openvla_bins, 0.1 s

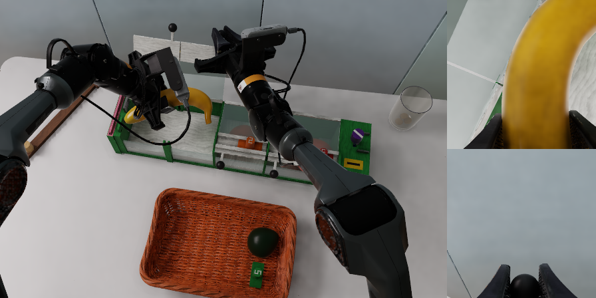R -4 -228 899, -40 -77 50, 90 -24 35, 18. L -119 -101 923, 38 17 91, 33 89 -30, 36. Camera 939, 0 -41 -91

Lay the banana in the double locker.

128 128 128 128 128 128 28 129 130 132 129 129 129 55
